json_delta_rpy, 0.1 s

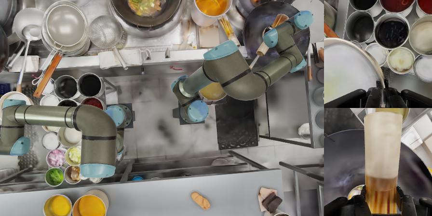R 399 -695 317, 11 -9 -99, 63 78 0, 47. L -1 696 391, 30 6 -95, -94 -18 -30, 5. Camera -13 9 1470, 4 -4 -100, -6 -100 4

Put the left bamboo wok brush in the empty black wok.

{"right": {"position": {"x": -0.6, "y": -26.8, "z": -11.2}, "rotation": {"roll": -0.1, "pitch": -0.1, "yaw": -1.2}, "grip": 0.08}, "left": {"position": {"x": -29.6, "y": 0.5, "z": -2.9}, "rotation": {"roll": 0.0, "pitch": 0.0, "yaw": 3.2}, "grip": 0.00}}
